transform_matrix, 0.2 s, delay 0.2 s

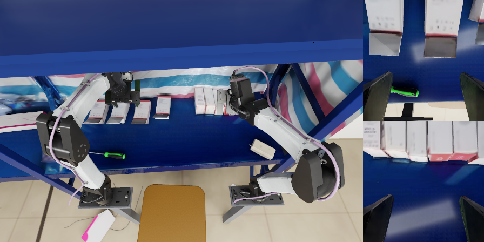R 336 -222 166, 76 1 -64, 1 -100 1, 87. L 350 232 181, 40 1 -91, -1 -100 -1, 87. Camera -194 -6 848, 56 0 -83, -1 -100 -1
right matrix: 0.645 0.013 0.764 0.336 0.013 -1.000 0.007 -0.222 0.764 0.005 -0.645 0.166; gripper: 0.087
left matrix: 0.915 -0.009 0.404 0.350 -0.013 -1.000 0.008 0.232 0.404 -0.013 -0.915 0.181; gripper: 0.087

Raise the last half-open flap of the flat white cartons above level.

right matrix: 0.645 0.014 0.764 0.336 0.012 -1.000 0.007 -0.222 0.764 0.005 -0.645 0.166
left matrix: 0.902 -0.024 0.431 0.367 -0.016 -1.000 -0.022 0.251 0.432 0.013 -0.902 0.230
